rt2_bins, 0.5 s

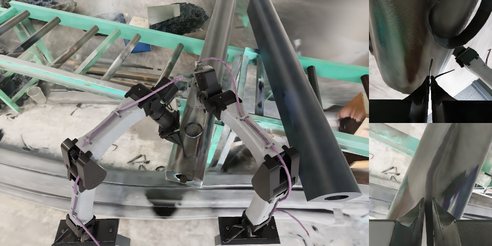R 450 -121 924, 77 12 -63, 15 -99 -1, 10. L 262 -42 913, -9 -54 -84, 1 -84 54, 1. Camera -86 -31 1563, 55 -3 -83, -2 -100 3

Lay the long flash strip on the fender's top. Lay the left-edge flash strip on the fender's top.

0 141 127 111 128 127 117 255 129 137 138 129 127 128 192
